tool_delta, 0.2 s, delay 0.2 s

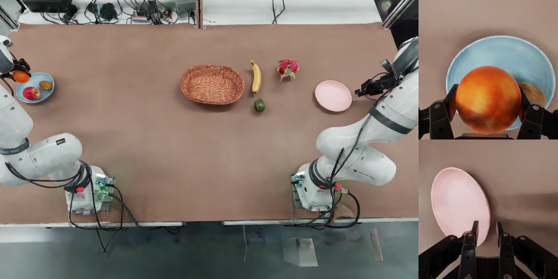R 816 1035 686, -53 85 4, 84 53 -8, 28. L -972 1012 755, -2 100 -3, 89 3 45, 67. Camera 1101, 1 93 37, 100 -1 0

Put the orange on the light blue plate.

R500500500500500500501 L510503500496501502460
